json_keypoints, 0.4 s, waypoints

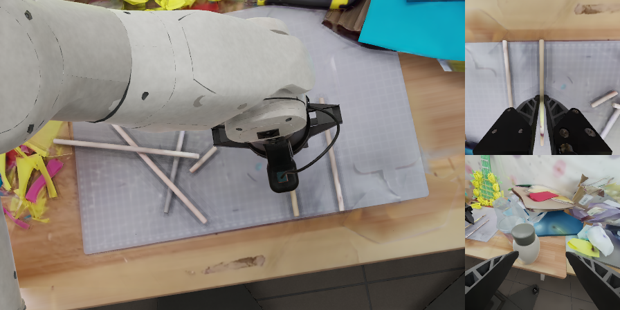R 259 -410 164, 76 31 -57, 38 -93 1, 82. L 362 61 20, 0 0 -100, -18 98 0, 6. Camera 147 -2 872, 23 15 -96, 3 -99 -14
{"right": {"points": [167.6, -446.5, 232.8, 239.4, -362.3, 163.6, 278.2, -457.1, 164.3]}, "left": {"points": [362.2, 61.3, 139.8, 359.7, 73.6, 19.7, 364.3, 48.0, 19.8]}}

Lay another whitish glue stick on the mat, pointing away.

{"left": {"points": [362.7, 62.9, 134.8, 359.1, 82.1, 14.8, 366.2, 42.8, 14.9]}}
